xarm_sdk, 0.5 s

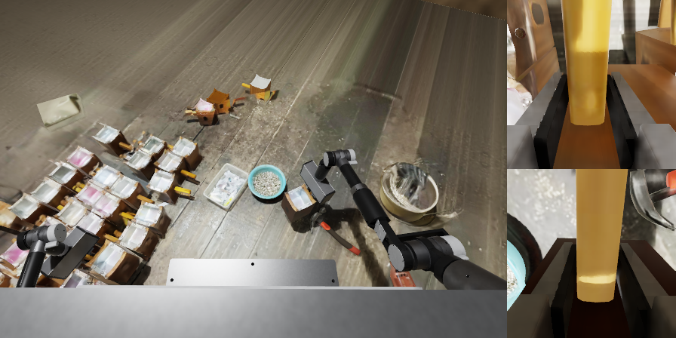R 563 -246 182, 0 0 -100, -89 -45 0, 18. L 291 590 210, -1 0 -100, 88 -47 -1, 19. Base. Camera 149 -3 1148, 49 0 -87, 0 -100 0
right.set_servo_cartesian([563.0, -246.3, 181.8, 179.9, 0.1, -63.0])
right.set_gripper_position(189)
left.set_servo_cartesian([290.6, 590.2, 209.6, -179.7, 0.3, 61.9])
left.set_gripper_position(192)
base.move(0.0, 0.0, 0.0)

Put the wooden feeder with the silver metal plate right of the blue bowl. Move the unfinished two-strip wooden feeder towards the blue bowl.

right.set_servo_cartesian([584.7, -265.4, 185.5, 179.8, 0.0, -72.7])
right.set_gripper_position(0)
left.set_servo_cartesian([290.7, 589.4, 224.5, -179.7, 0.3, 62.0])
left.set_gripper_position(0)
